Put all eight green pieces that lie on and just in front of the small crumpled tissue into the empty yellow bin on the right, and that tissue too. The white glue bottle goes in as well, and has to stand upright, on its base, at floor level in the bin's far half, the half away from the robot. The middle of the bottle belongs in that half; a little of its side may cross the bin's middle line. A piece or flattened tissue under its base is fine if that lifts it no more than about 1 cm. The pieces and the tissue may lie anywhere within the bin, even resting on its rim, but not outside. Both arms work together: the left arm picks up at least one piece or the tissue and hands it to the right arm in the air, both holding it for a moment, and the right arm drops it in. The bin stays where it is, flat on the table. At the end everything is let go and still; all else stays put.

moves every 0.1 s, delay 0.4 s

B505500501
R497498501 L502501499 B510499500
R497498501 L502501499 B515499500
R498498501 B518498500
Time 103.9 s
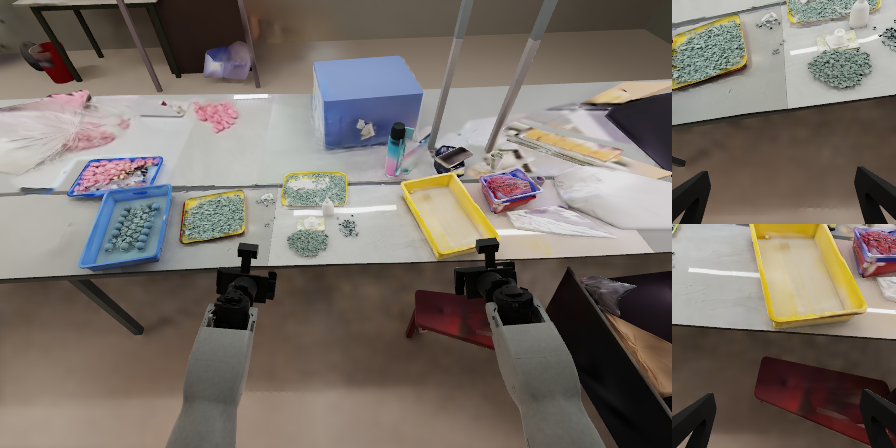C550 R585680361506560580599487502089e579653209 L443682361492560579598518497089e449652209 E500549

B519498500
B520497500
B520497500
B520497499
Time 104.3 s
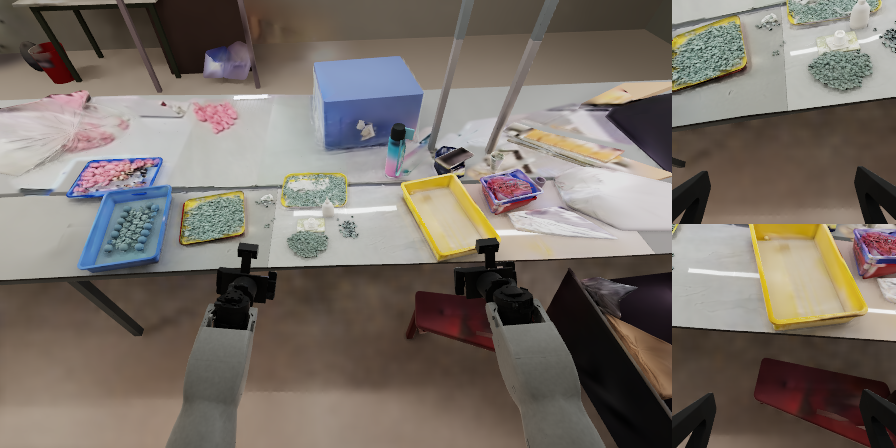C550 R585680362506560580599487502089e579653210 L443682361492560579598518497089e449652210 E500549

B520497499
B519497500
B519497500
B519497500
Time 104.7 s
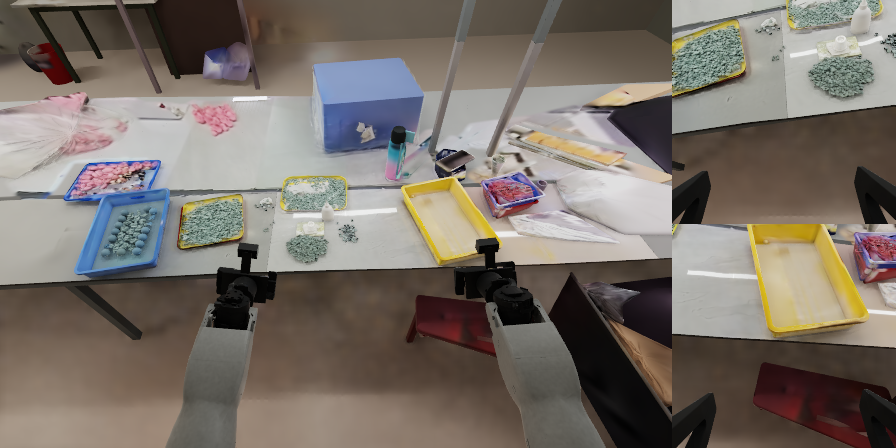C550 R585678363505560580599487504089e581651211 L443680361491560579598518498089e451651209 E500549

B520497500
B520497500
B520497500
B520497499
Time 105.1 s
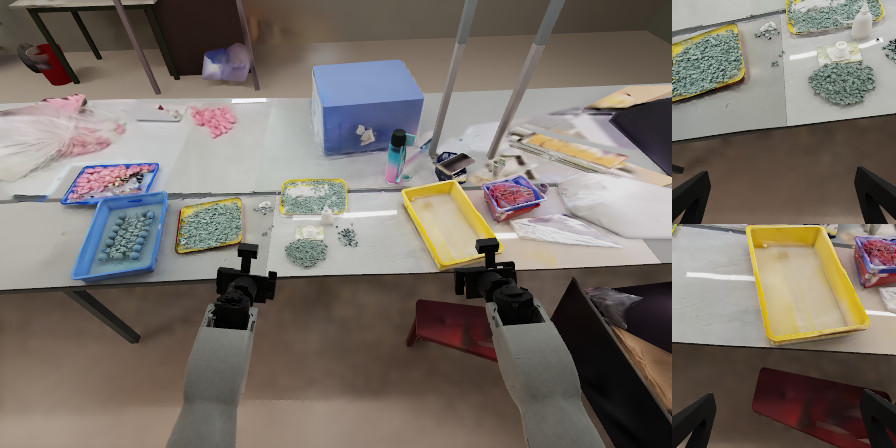C549 R583682369505560580599487503089e578655217 L441684367491560579598518498089e448655216 E500549

B519497499
B519497500
B519497500
B520497499
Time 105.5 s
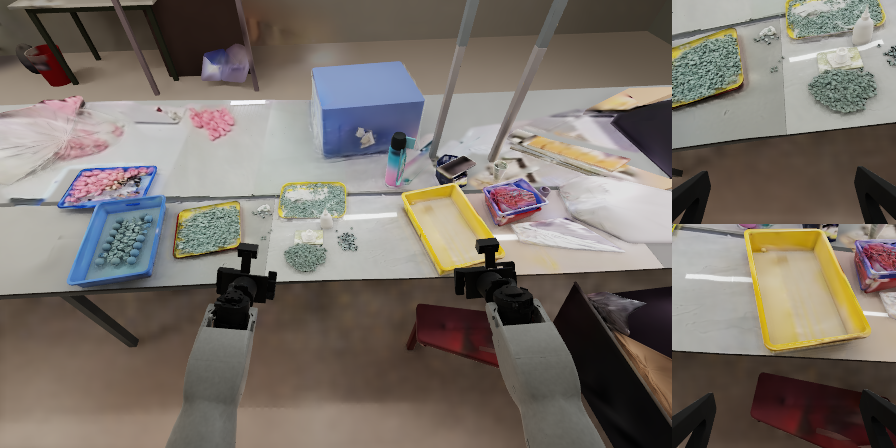C549 R584680367504560580599487504089e581652215 L442681364490560579598518499089e451652212 E500549

B520497499
B520497500
B520497500
B520497500
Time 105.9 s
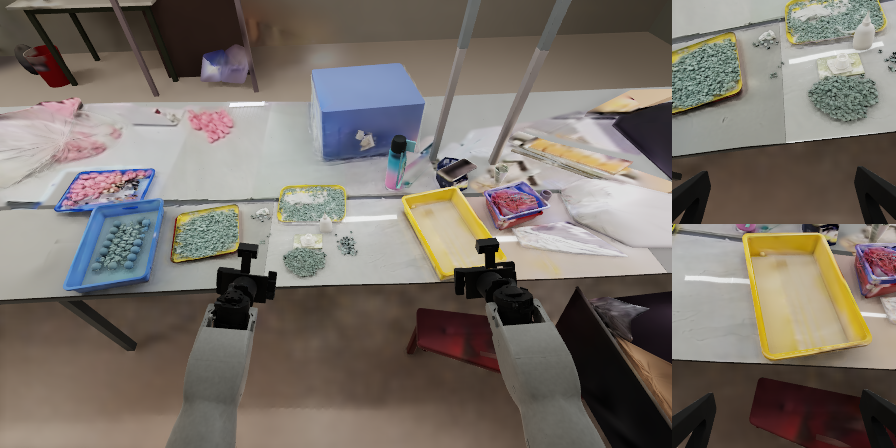C550 R588682368506560580599487503089e583655216 L446684367492560579598518497089e453654215 E500549

B520497500
B519497499
B519497499
B519497500
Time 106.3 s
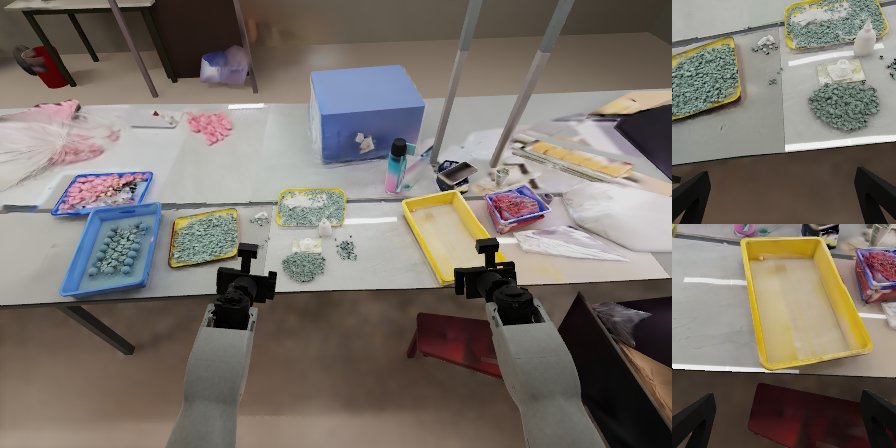C550 R585680365505560580599487503089e580653213 L442682363491560579598518498089e450653212 E500549

B519497500
B520497499
B520497499
B520497500
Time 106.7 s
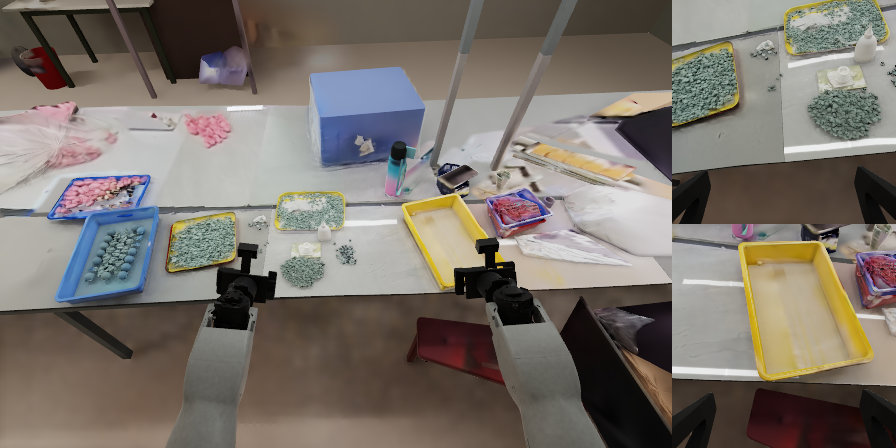C549 R586681371505560580599487504089e583653219 L444682368491560579598518498089e452653217 E500549

B520497500
B520497499
B519497499
B519498500
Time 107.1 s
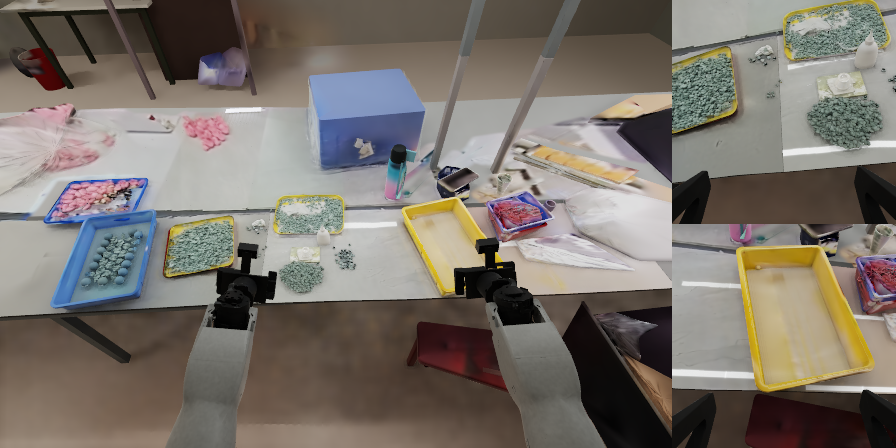C550 R586681366506560580599487502089e579654214 L444683366492560579598518496089e449653214 E500549

B519498500
B520497499
B520497499
B520497500
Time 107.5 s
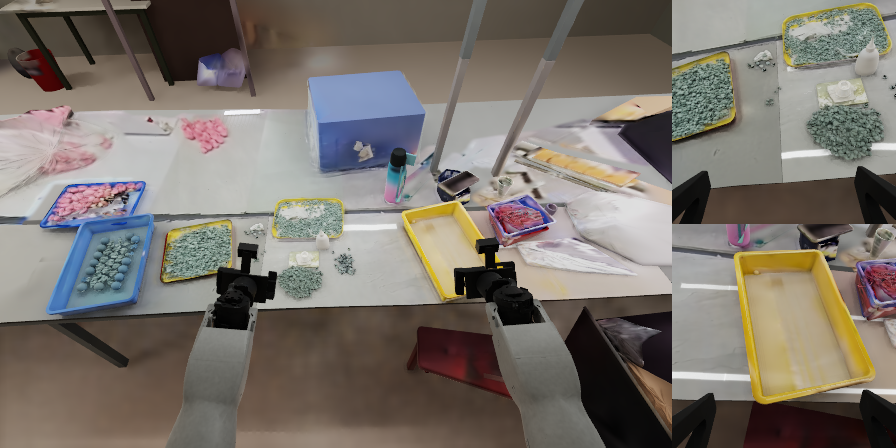C550 R581680365506560580599487503089e576653213 L439682364492560579598518497089e446653212 E500549

B520497500
B520497499
B519497499
B519497500
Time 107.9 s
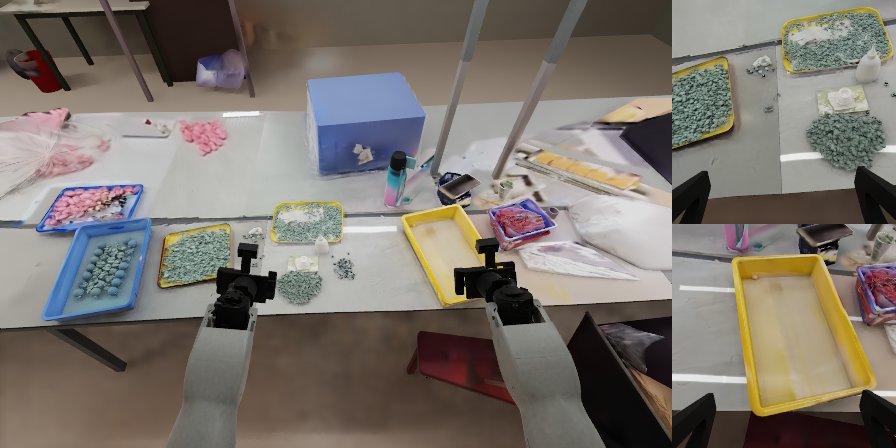C550 R582686362507560580599487502089e575659210 L439688362492560579598518496089e445659210 E500549

B519497500
B520497500
B520497500
B520497499
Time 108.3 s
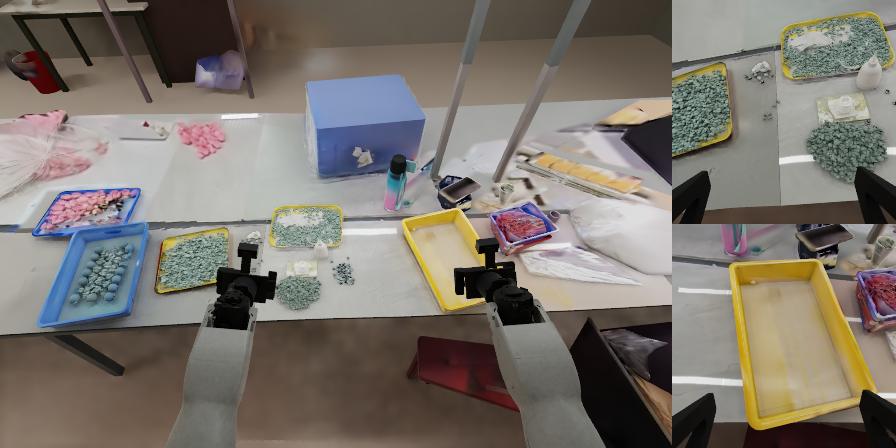C549 R587679367506560580599487502089e581651215 L445680366492560579598518497089e451651215 E500549

B520497499
B519497500
B519497500
B519497499
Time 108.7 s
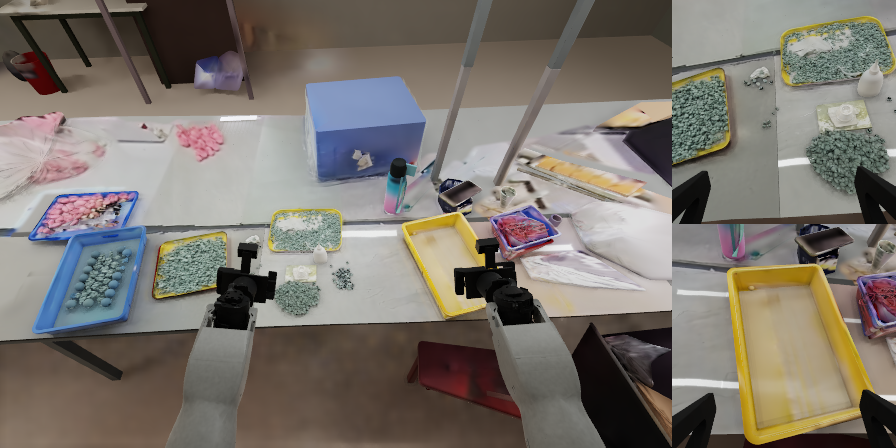C550 R585681366506560580599487503089e580654214 L443683365492560579598518497089e450653213 E500549

B520497499
B520497499
B520497500
B520497500
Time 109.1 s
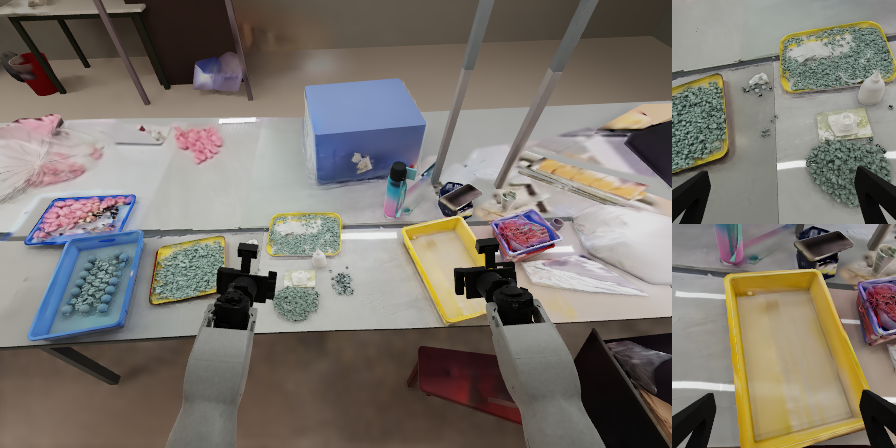C550 R587681367505560580599487503089e583653215 L445683365491560579598518498089e452653214 E500549

B520497500
B519497500
B519497499
B519497499
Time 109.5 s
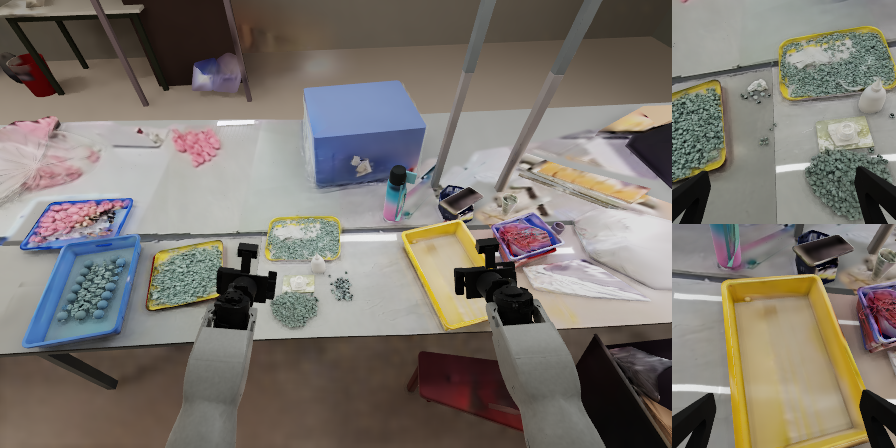C550 R584681366506560580599487503089e579653214 L442683365492560579598518497089e448653213 E500549

B520497499
B520497500
B520497500
B520497500
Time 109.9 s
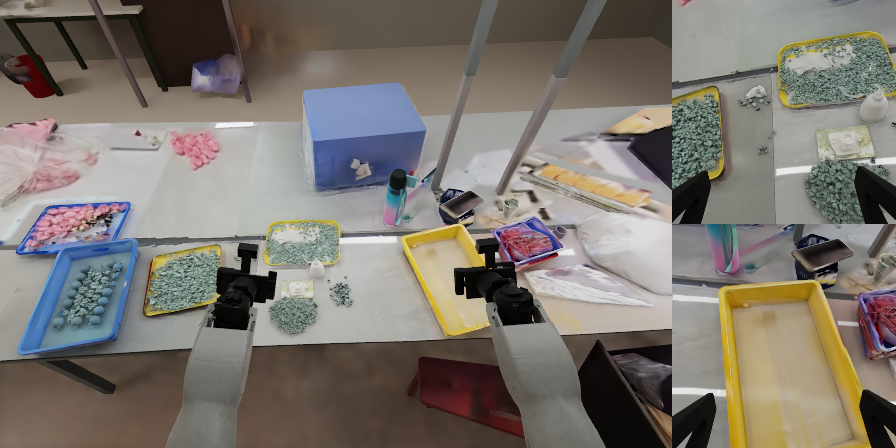C550 R585680365506560580599487503089e579653213 L443682364492560579598518497089e449653212 E500549

B519497500
B519497499
B519497499
B520497499
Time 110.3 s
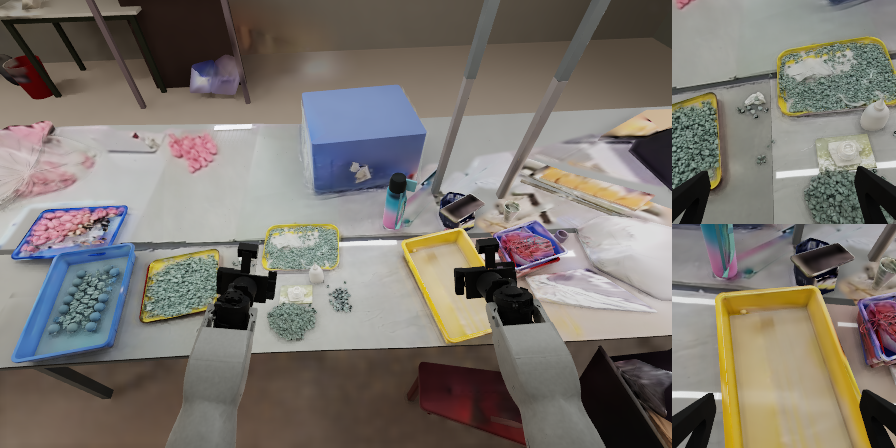C550 R584680364506560580599487503089e579653212 L442682363492560579598518497089e449653212 E500549

B520497500
B520497500
B520497499
B520497499
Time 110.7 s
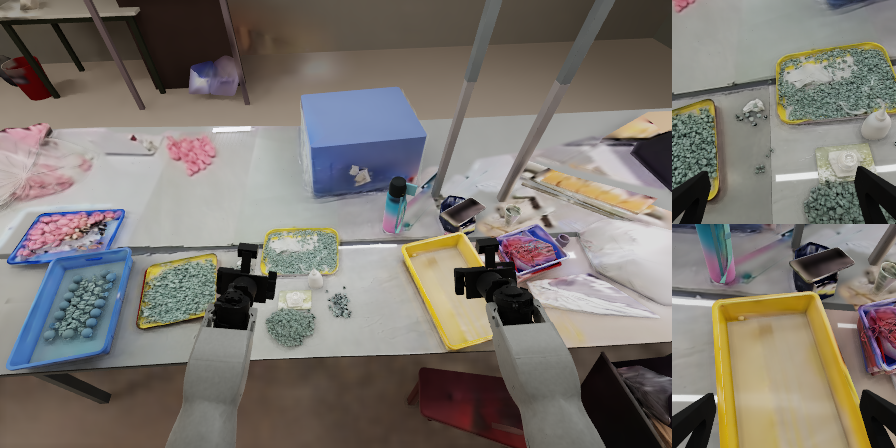C550 R589684366506560580599487503089e584656214 L447685365492560579598518497089e453656213 E500549

B520497500
B519497500
B519497499
B519497500
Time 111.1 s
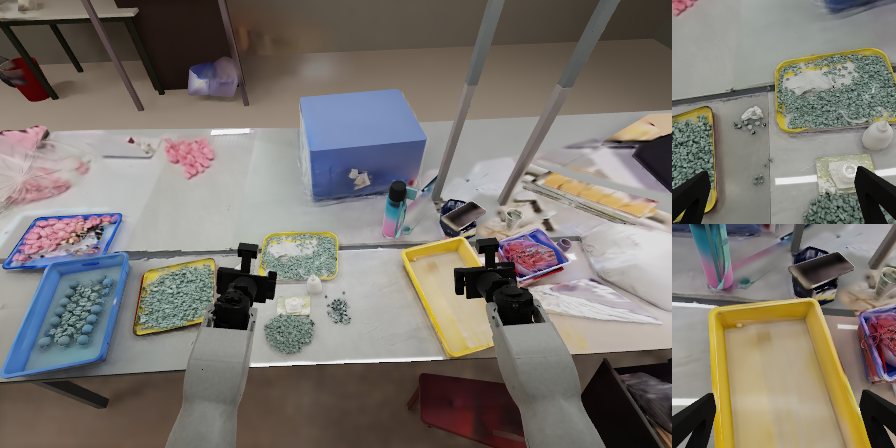C550 R588678367506560580599487503089e583650215 L446680365491560579598518497089e453650213 E500549

B519498500
B520498499
B520497499
B520497500
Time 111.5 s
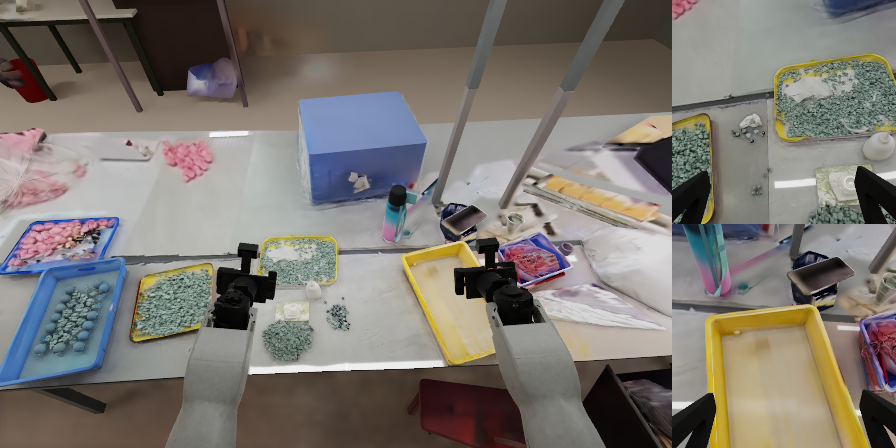C550 R587680365505560580599487503089e582653213 L445682363491560579598518498089e452653211 E500549

B520497500
B520497499
B520497499
B520497499
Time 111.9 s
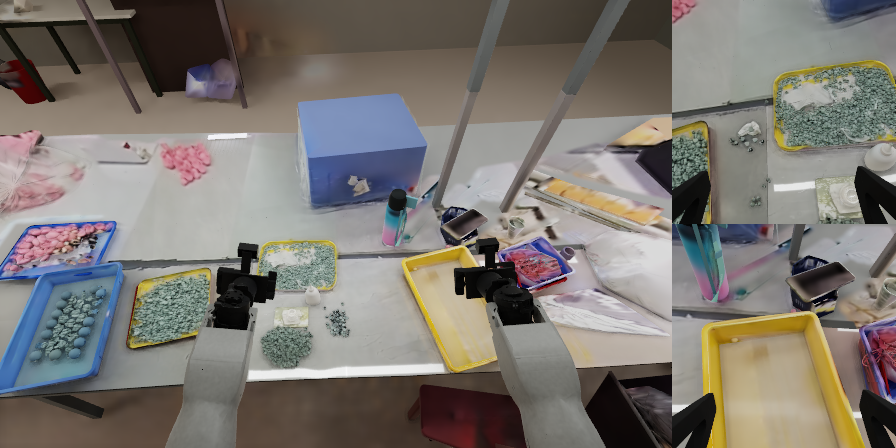C551 R586685368504560580599487505089e583658216 L444687365490560579598518499089e453657213 E500549

B519497500
B519497500
B519497500
B520497500
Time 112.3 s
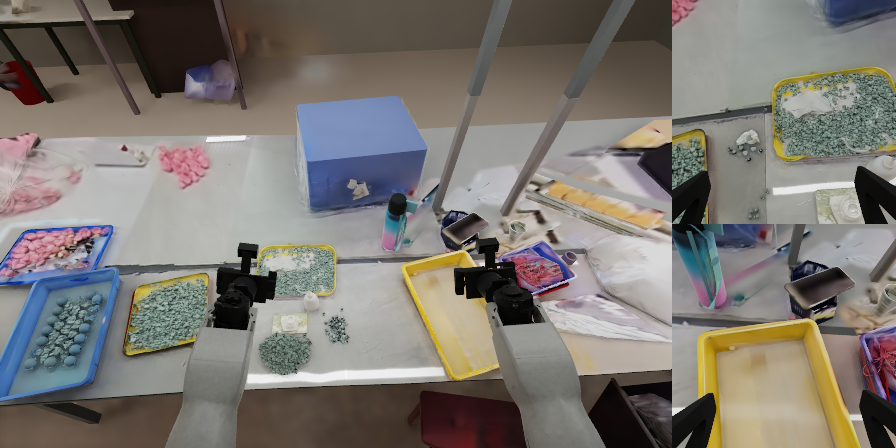C550 R586680366506560580599487503089e580653214 L444682366492560579598518497089e450652214 E500549

B520497500
B520497499
B520497499
B519497499
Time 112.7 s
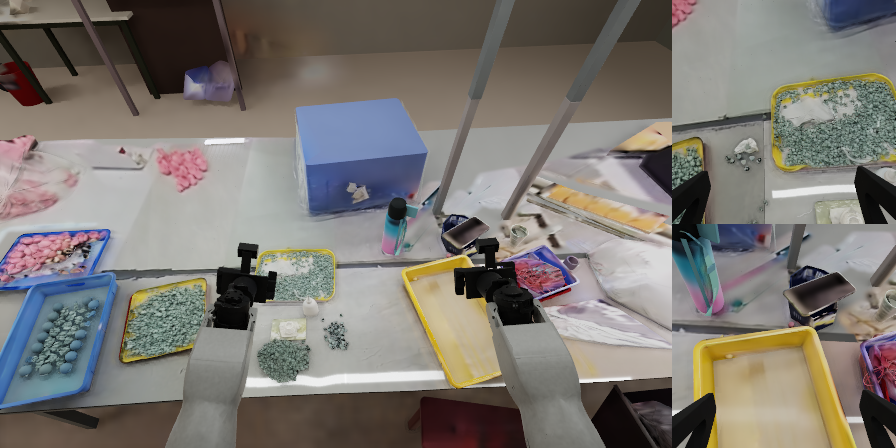C550 R584678366505560580599487504089e580650214 L442680364491560579598518498089e449650212 E500549

B519497500
B519497500
B520497499
B520497499
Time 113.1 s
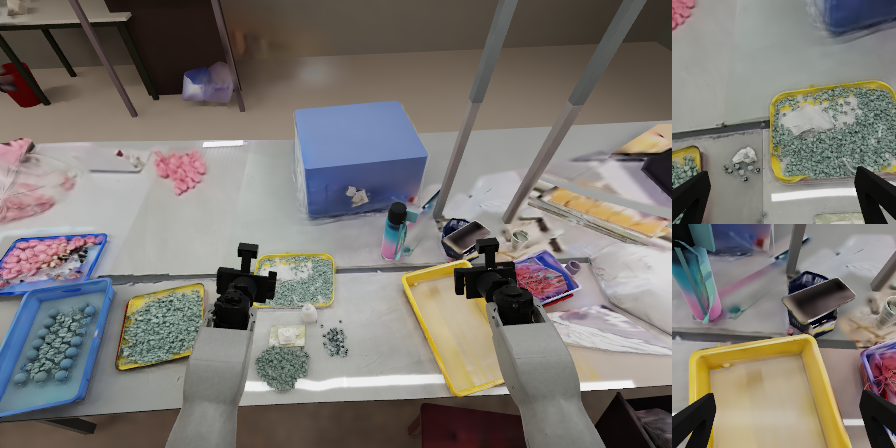C549 R582679364507560580599487502089e575652212 L440681364492560579598518496089e445652213 E500549

B520497499
B520497500
B520497500
B519497500
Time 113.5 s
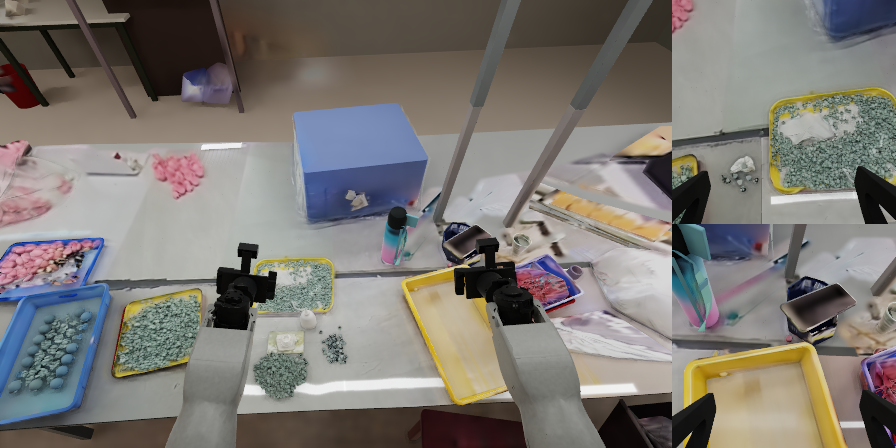C549 R585678368505560580599487503089e580651216 L443680366491560579598518498089e450651214 E500549

B519497500
B519497499
B520497499
B520497500
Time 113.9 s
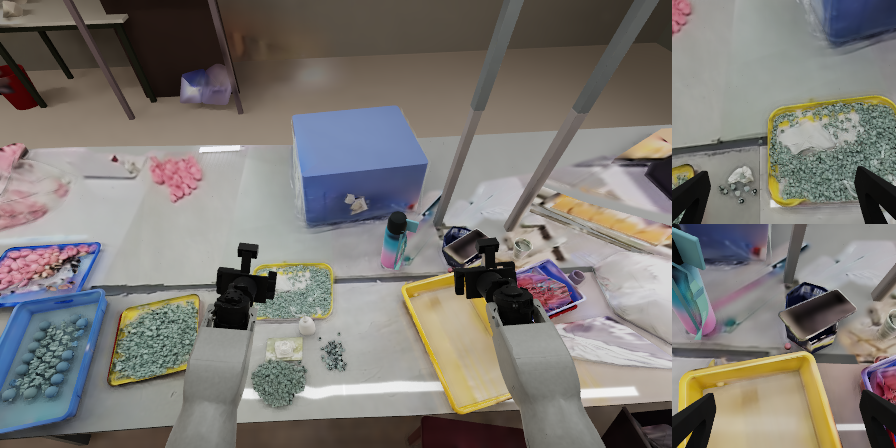C550 R588680366506560580599487503089e583653214 L446682364491560579598518497089e453652213 E500549

B520497500
B520497499
B520497499
B519497500
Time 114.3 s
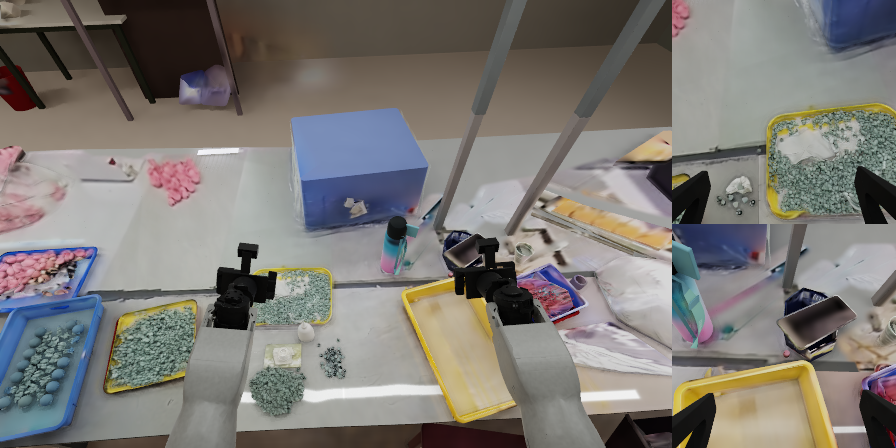C550 R588680364505560580599487503089e584653212 L446682362491560579598518498089e453653210 E500549

B519497500
B519497499
B520497499
B520497500
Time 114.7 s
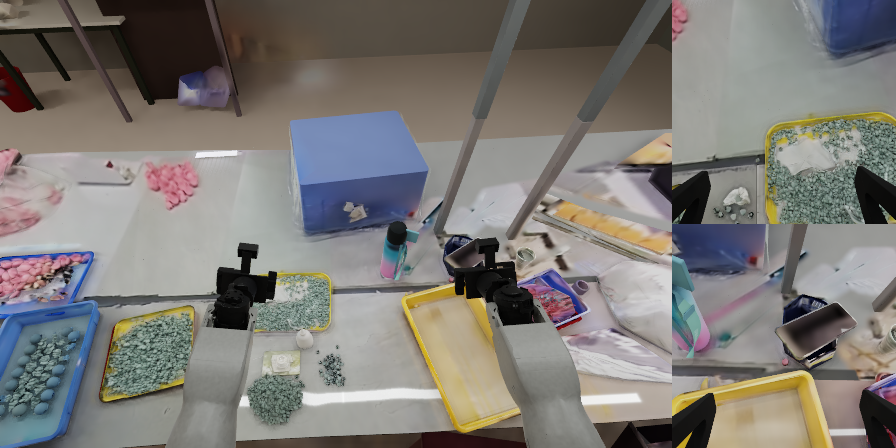C550 R585680366506560580599487503089e580653214 L443682365491560579598518497089e450653213 E500549

B520497500
B520497499
B519498500
B519498500
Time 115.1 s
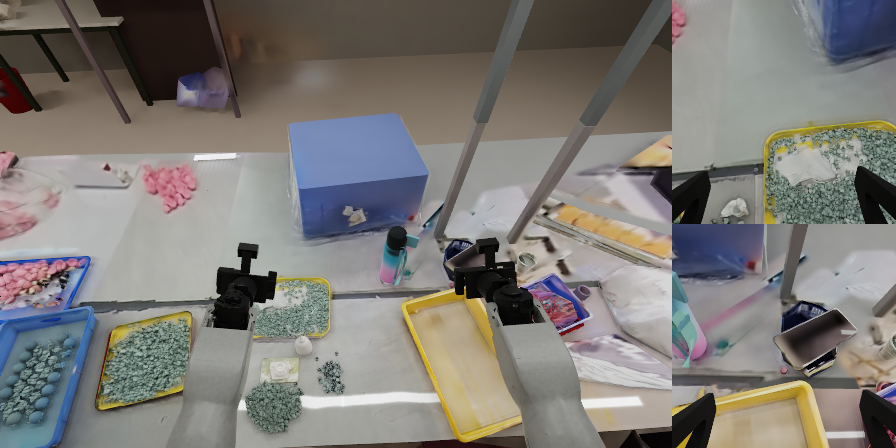C550 R585679366506560580599487503089e579652214 L443681365492560579598518497089e449652213 E500549

B519497499
B520497499
B520497500
B520497500
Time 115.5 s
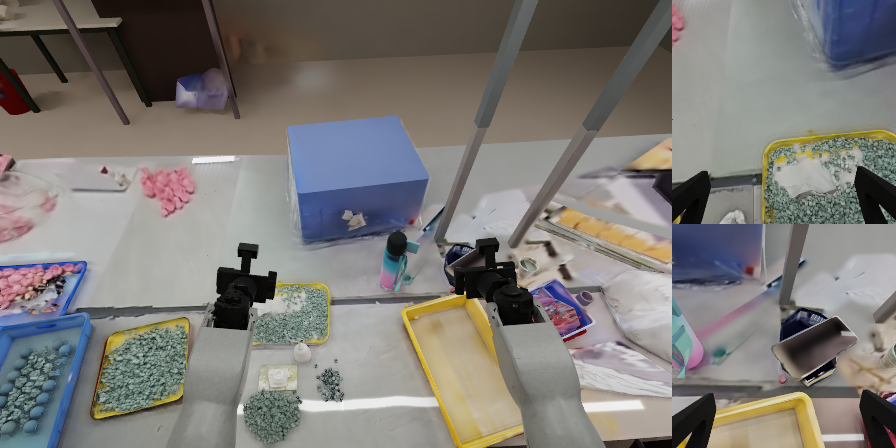C550 R582681364506560580599487503089e577654212 L440683364492560579598518497089e446654212 E500549

B520497499
B520497499
B520497500
B519497500
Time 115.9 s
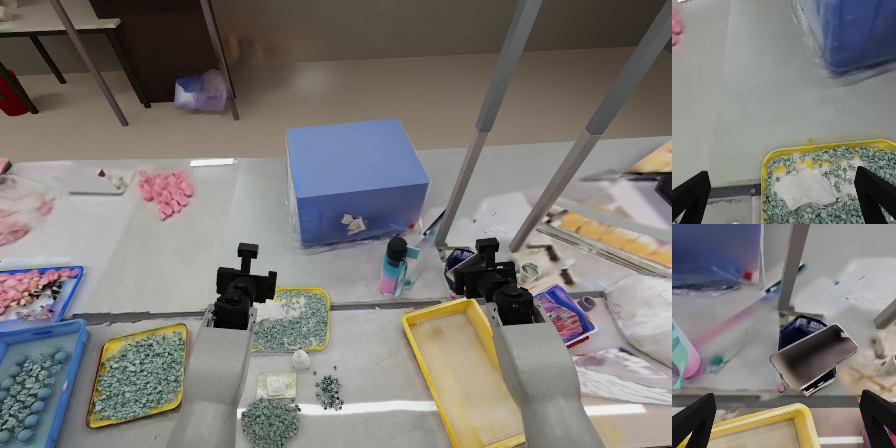C550 R582680365505560580599487503089e578652213 L440681363491560579598518498089e448652211 E500549

B519497499
B519497499
B520497500
B520497500
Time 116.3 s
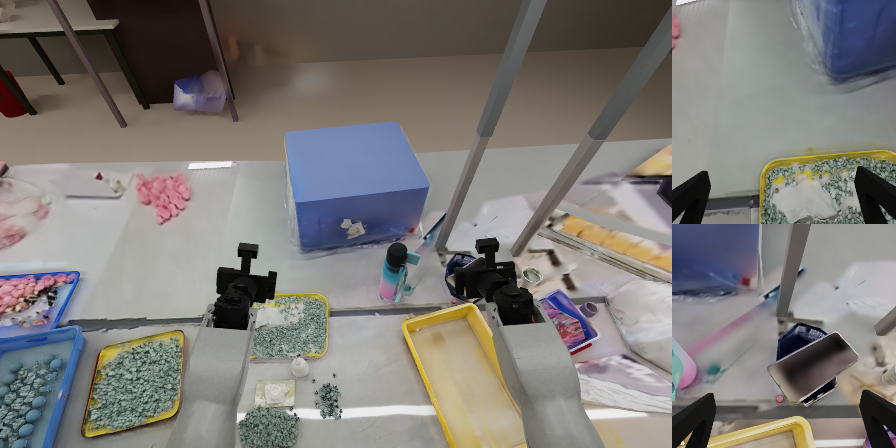C550 R580681369505560580599487503089e576653217 L438683367491560579598518498089e446653216 E500549

B520497499
B520497499
B520497500
B520497500
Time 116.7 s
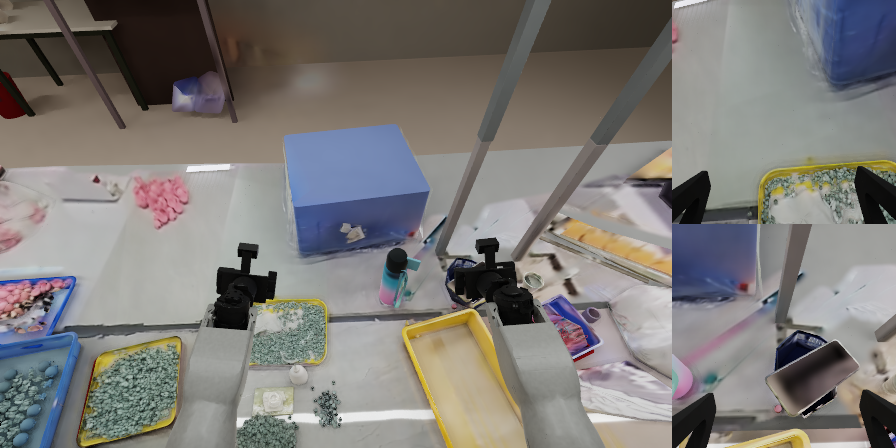C550 R584682367506560580599487503089e579655215 L442684366492560579598518497089e448654214 E500549

B520497501
B521498501
B518500501
B512500500
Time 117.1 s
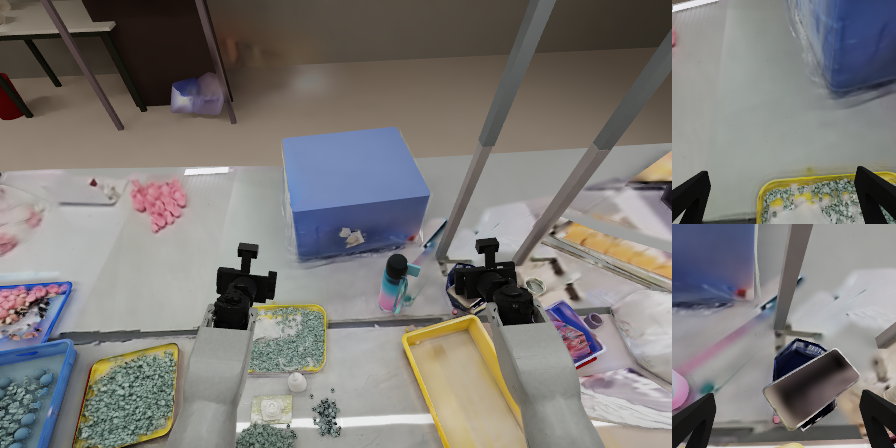C550 R587677368505560580599487504089e583649216 L445678365491560579598518498089e453649214 E500549

B507500500
hold
hold
hold
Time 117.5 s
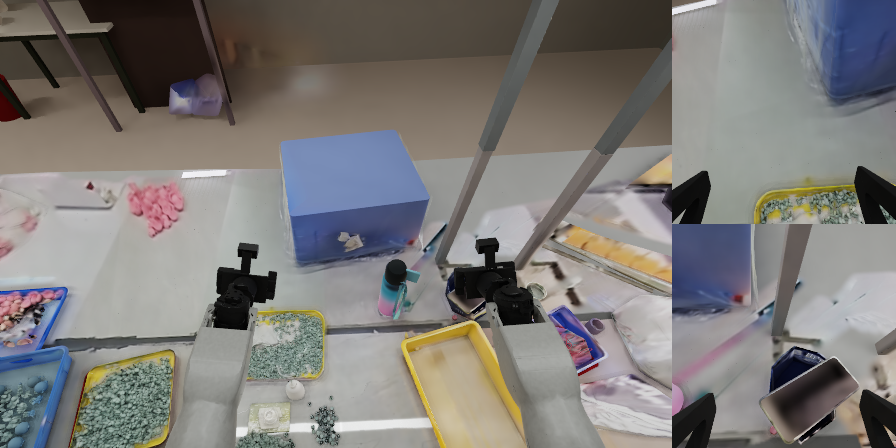C550 R584681363506560580599487502089e577654211 L442683363492560579598518497089e447654211 E500549

hold
R491504495499497500477 L494507494496499499460
R482508491499493500477 L487514487492499499460
R464517481498486500490 L475526474484497497460
R458523474497483499500 L465536463478496497474
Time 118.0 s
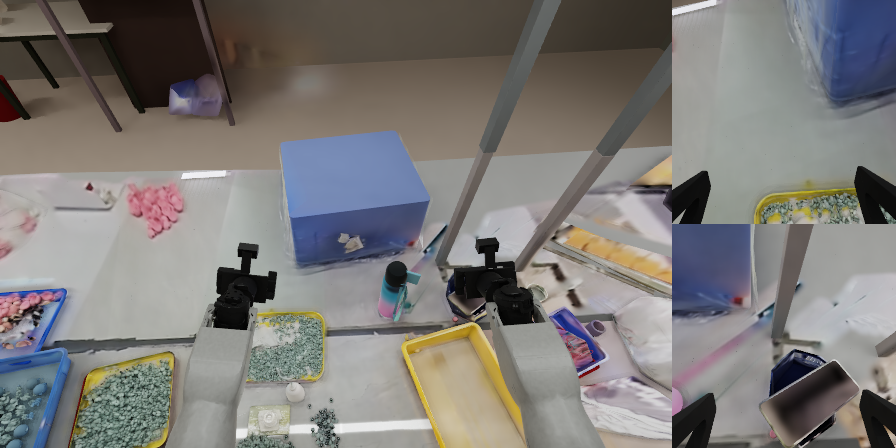C550 R583682363507560580599487501089e575654210 L441683364493560580598518495089e445654212 E500549

R453527469497481499500 L459541458476496497489
R451527469497480499500 L459544456475496496500
R473516482498488499500 L469529470483498499500e382460506
R475516483498488499500 L459537459476497498500e371446515
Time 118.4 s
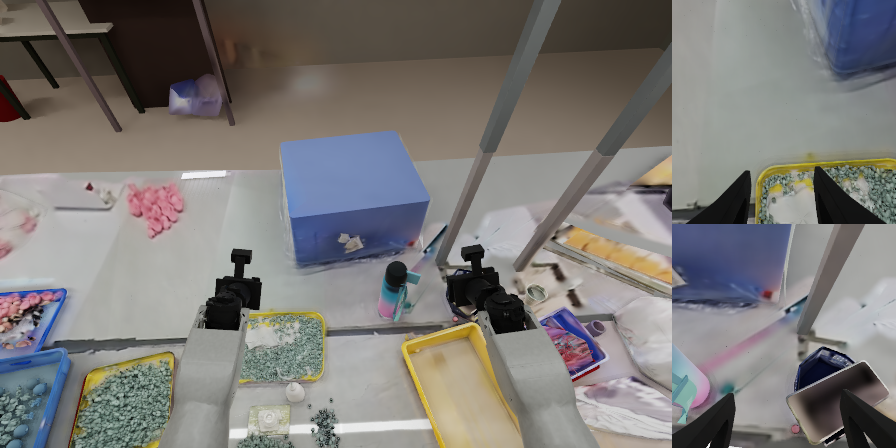C550 R572686358495561579598488515065e578654207 L436690358493572569599514496034e441653212 E500549

R463519479498483499500 L443550445467495497500e363432524
R447526471497478499500 L428561433460493497500e361420534
R450528471497480499500 L415570420453492497500e361408545
R453527472497480499500 L410572416450490497500e370403556
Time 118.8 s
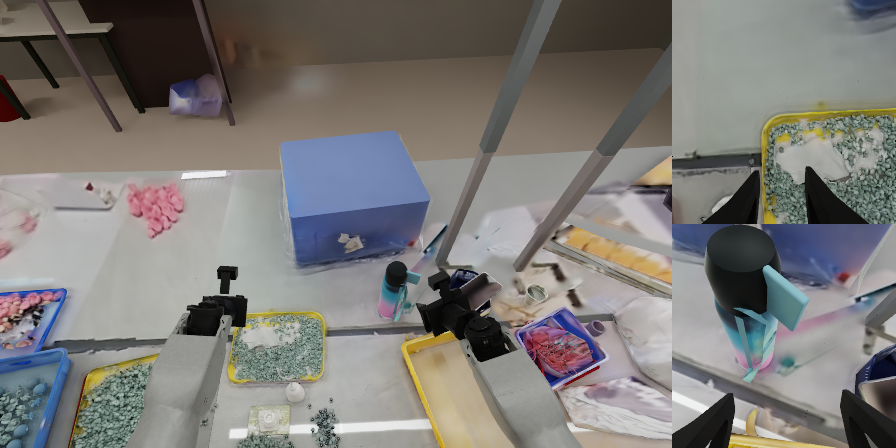C550 R554695348477564573592489538065e585653201 L429700349496583556600508496027e426650211 E500549

R451525474497480499500 L403571415447489498500e380398569
R452523476498480499500 L398572419453488500500e398407563
R452523477498480499500 L391572424460487503500e416419556
R451524476498479500500 L389565433467487505500e433431547
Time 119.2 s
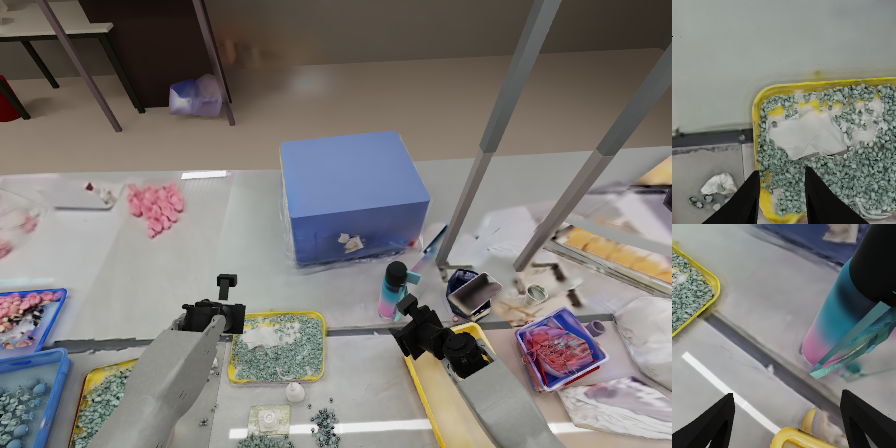C550 R532705336457567560577492563065e590652202 L429708344501590543600502493027e407642216 E500549

R450524476498480500500 L394555446475487507500e450444538
R451524478498480499500 L408539463483488507500e464457530
R449523478497480500500 L432522481490491506500e477469523
R455516484498484501500 L458506497497495504500e486479517
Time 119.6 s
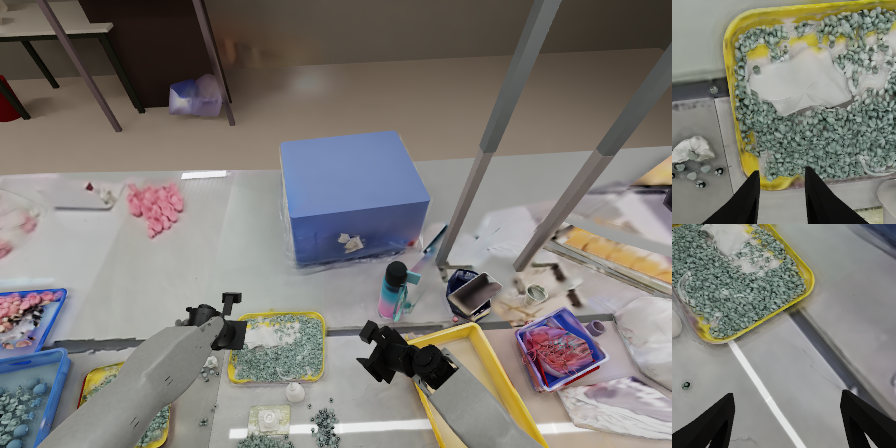C550 R510716323441569542554495584065e590652208 L427723333507598518599495491027e391630227 E500549

R464511490499488500500 L483495510
R477508493500492500500 L500493511
R485506496500494500500 L505498504
R492504498500496500500 L504500501e497493508
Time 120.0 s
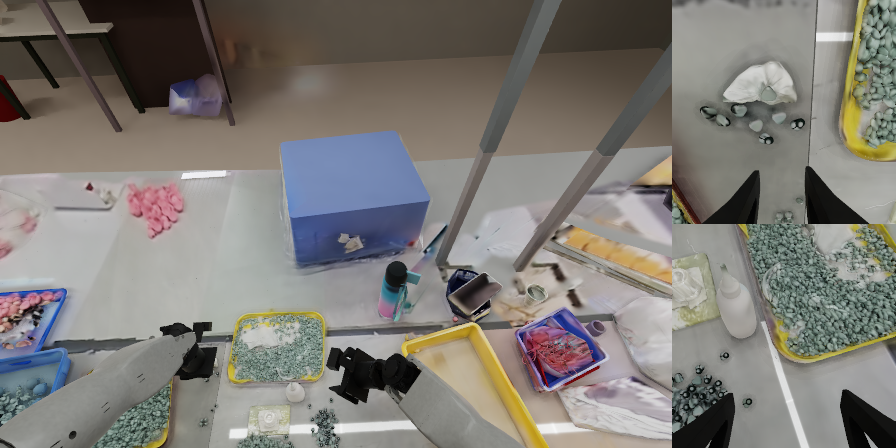C550 R490727312432571520527500596065e586652217 L403738318499600498600501502027e381619235 E500549

R497505498 L503501500e496491510
R498501500 L498496505
L495494509
L497499501
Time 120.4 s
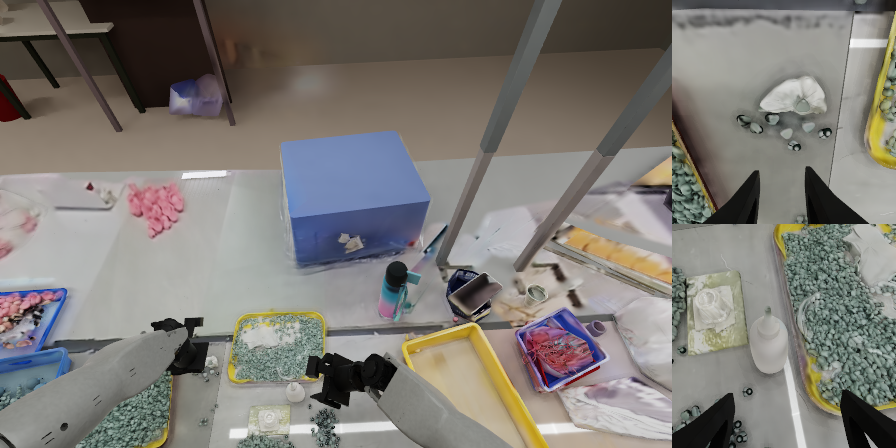C550 R480729309430570511516501599065e580653222 L401736321498600500600502503027e379616238 E500549

L500504494
L502503494
L502501498
hold
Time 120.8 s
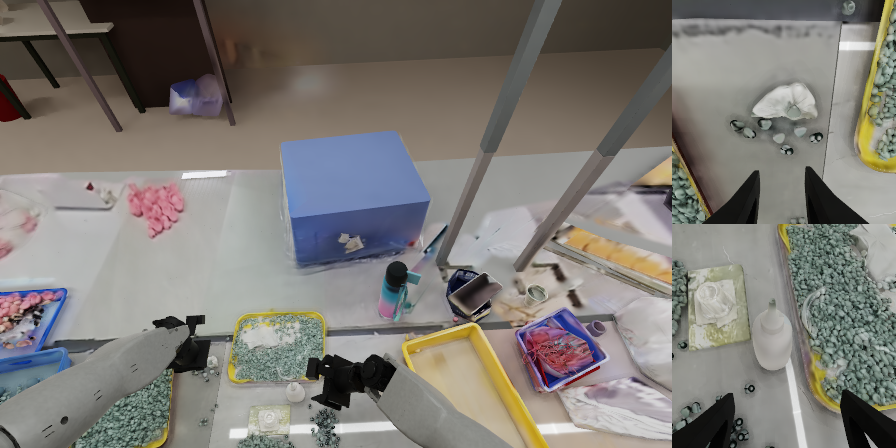C550 R480730308430571510516501599065e580653222 L401735323499600502600501503027e379615239 E500549

hold
hold
hold
hold
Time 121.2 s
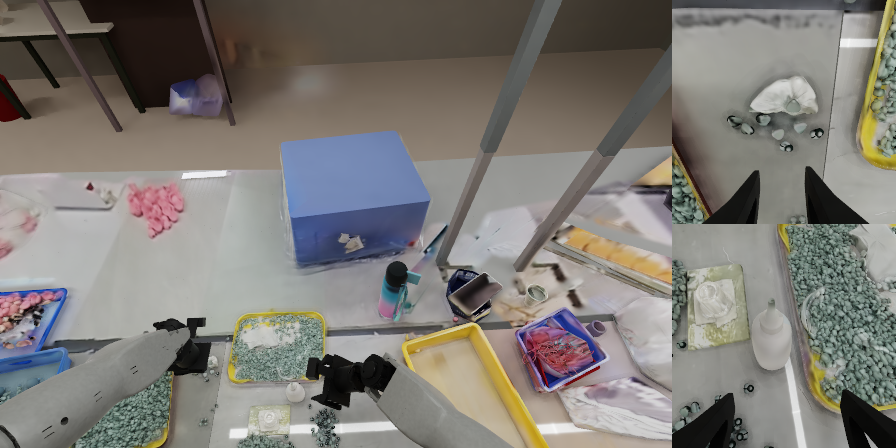C550 R480730308430571511515500599065e580653223 L402736321499600500600501503027e379614240 E500549

hold
R490504498 L502504494
R481508496 L505508488
R472511495 L505509487
R466511495 L504511487
R472512499 L503510491e500497505
R479511502 L503507496e500496508
R486509503 L500504502
R490507503 L500501510
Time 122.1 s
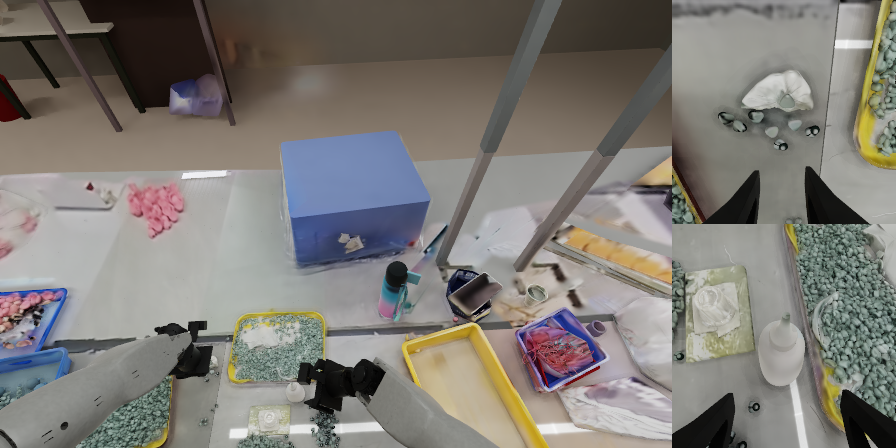C550 R474735307431571510515501599065e575653224 L403738319500600501600500503027e379614239 E500549

R494505502 L500503506
R495504501 L503506500
R497502501 L504507500e503500508
L504508500e503499509
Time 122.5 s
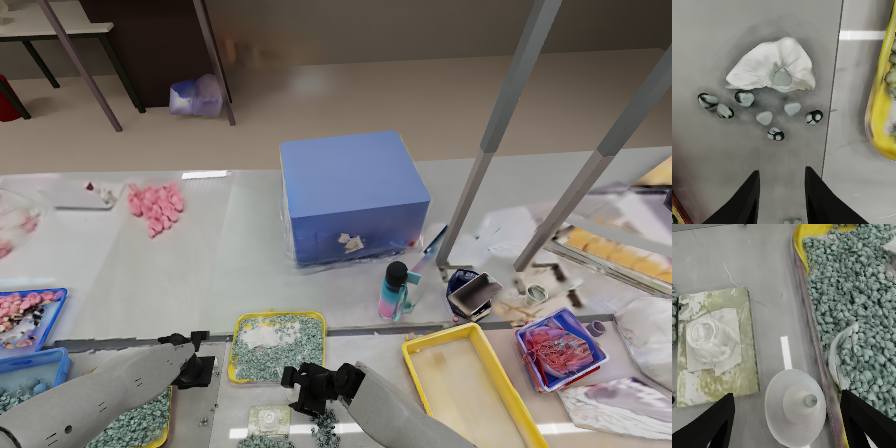C550 R465739307430570510515501599065e566653226 L403742315499600500600501503027e379614240 E500549

R498498501500500500460 L502502504
R498498501500500500460 L502498508
R498498500500500500474 L502498505
R498498500500500500489 L503500501
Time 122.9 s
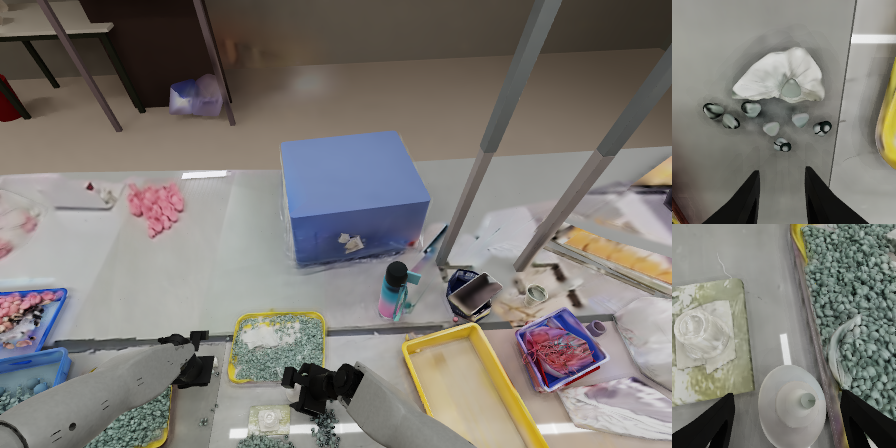C550 R465741307431571510515501599065e565653227 L403745315499600499600501502027e379614241 E500549

R499499499500500500490 L503500501
R499500499500500500490 L502500501
R500499500 L502500500
R500499500
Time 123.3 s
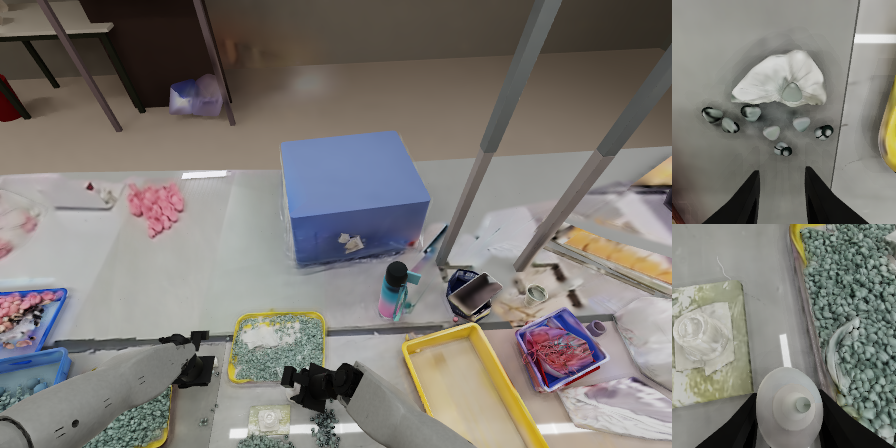C550 R465741307431571510515501599035e565653227 L403745316499600500600501503027e380614242 E500549

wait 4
R500488500
R501477500
R514460503500501501490
R530452505500503501490
R555459509500505500490 L500502500
R567469507500506499490 L500504500e501497507
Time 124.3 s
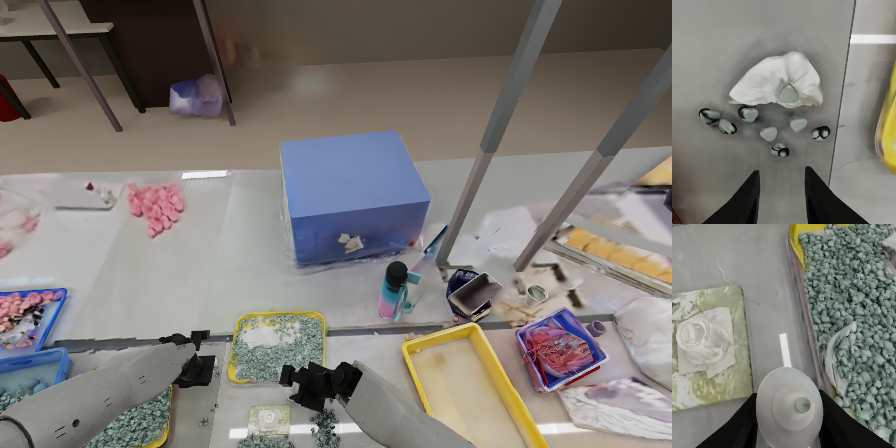C550 R464738307431571510515501599035e566653226 L403745316499600500600501503027e380614242 E500549

R572484506499510498490 L500505500e501497508
R571492504499513499490 L499502504
R571499504499514500490 L498501507
R570502502499514500490 L498503504
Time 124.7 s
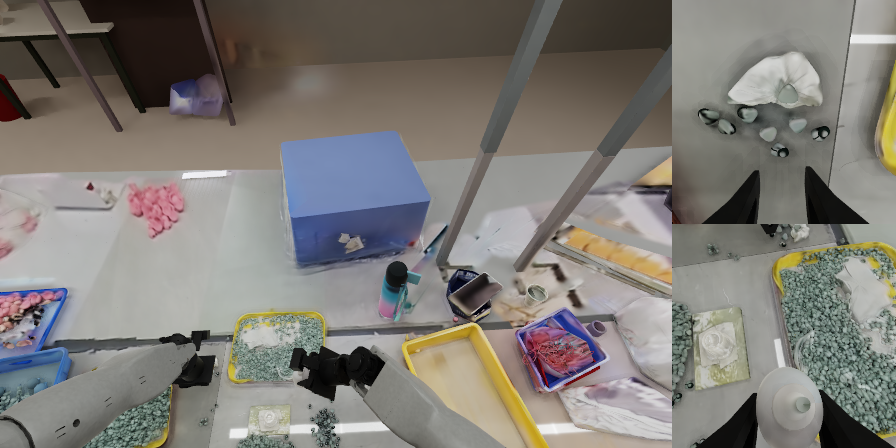C550 R477716313430570513518500598035e582651224 L405743316499600500600501504027e383612242 E500549

R570503503499514499490 L499505501
R570502504499513500490 L500505501
R569501505499513500490 L500504501
R571501506499514500490 L500503500e501497506
